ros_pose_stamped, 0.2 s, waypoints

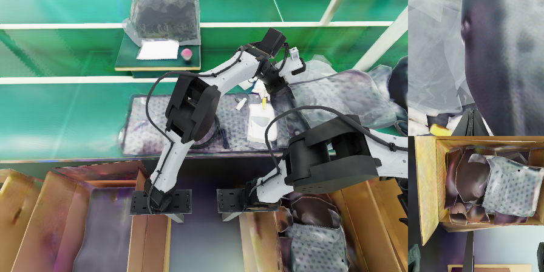R -37 -481 209, 0 -23 -97, -100 -1 0, 97. L 363 -296 183, 10 -75 -65, -99 -13 0, 2. Camera -113 12 701, 47 -2 -88, -2 -100 1
right_pose: {position: {x: -0.0374, y: -0.4810, z: 0.2089}, orientation: {x: 0.707, y: -0.698, z: 0.083, w: 0.083}}
right_gripper: {position: 0.0967}
left_pose: {position: {x: 0.3628, y: -0.2957, z: 0.1832}, orientation: {x: 0.682, y: -0.600, z: 0.315, w: 0.274}}
left_gripper: {position: 0.0021}

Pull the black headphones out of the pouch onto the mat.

right_pose: {position: {x: -0.0353, y: -0.4803, z: 0.2076}, orientation: {x: 0.708, y: -0.697, z: 0.084, w: 0.080}}
right_gripper: {position: 0.0982}
left_pose: {position: {x: 0.3602, y: -0.3361, z: 0.1567}, orientation: {x: 0.654, y: -0.628, z: 0.296, w: 0.301}}
left_gripper: {position: 0.0000}
